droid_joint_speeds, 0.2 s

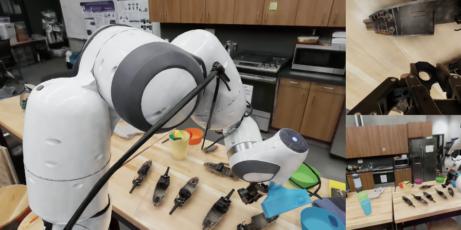R joints -59 12 31 -135 33 150 -105, 493 -206 71, 28 26 -92, -74 67 -3, 32. Camera -125 -305 676, 76 48 -43, 52 -85 -4

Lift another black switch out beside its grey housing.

[-0.43, 0.31, 0.29, 0.12, 0.86, -0.18, -0.85, 0.99]
